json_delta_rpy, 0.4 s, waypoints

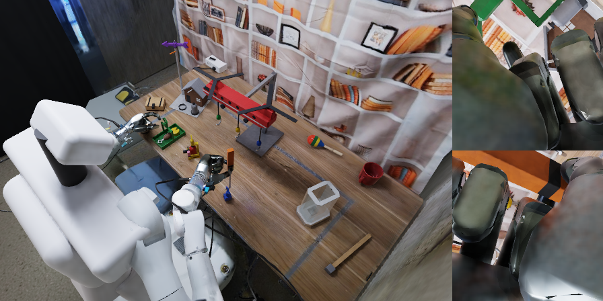R 389 -126 257, 91 -38 -17, -40 -92 -5, 13, tips -38 -151 239, -39 -173 240, -18 -139 143, 9 -133 147, 29 -139 138. L 381 384 117, 66 -74 -14, 74 67 2, 34, tips -14 152 233, -15 194 232, 1 151 133, 23 148 131, 42 154 122. Camera -56 -562 1185, 42 43 -80, 72 -70 0

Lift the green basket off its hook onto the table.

{"right": {"position": {"x": -0.8, "y": 0.8, "z": 0.6}, "rotation": {"roll": 0.1, "pitch": -0.2, "yaw": 0.1}, "grip": 0.00, "thumb": {"thumb_x": -0.2, "thumb_y": 0.4, "thumb_z": 0.2}, "index": {"index_x": 0.0, "index_y": 0.1, "index_z": 0.0}, "ring": {"ring_x": 0.0, "ring_y": 0.0, "ring_z": -0.1}}, "left": {"rotation": {"roll": 0.1, "pitch": 0.1, "yaw": 0.0}, "grip": 0.38, "thumb": {"thumb_x": 0.0, "thumb_y": 0.1, "thumb_z": 0.0}, "index": {"index_x": 0.1, "index_y": -0.3, "index_z": -0.1}}}
